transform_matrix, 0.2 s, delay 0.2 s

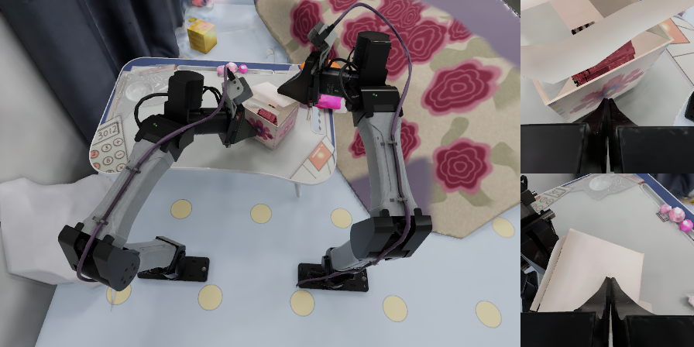R 337 -49 136, 32 93 -16, 92 -35 -18, 0. L 276 18 50, 38 -86 -35, -89 -44 10, 0. Camera -171 -14 638, 49 1 -87, 5 -100 2
right matrix: 0.223 0.920 0.321 0.337 0.092 -0.348 0.933 -0.049 0.970 -0.179 -0.163 0.136; gripper: 0.000
left matrix: 0.243 -0.894 0.378 0.276 -0.274 -0.437 -0.857 0.018 0.931 0.104 -0.351 0.050; gripper: 0.000

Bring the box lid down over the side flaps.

right matrix: 0.043 0.970 0.238 0.315 0.126 -0.241 0.962 -0.033 0.991 -0.011 -0.132 0.138
left matrix: 0.218 -0.896 0.387 0.277 -0.267 -0.436 -0.860 0.018 0.939 0.084 -0.334 0.056
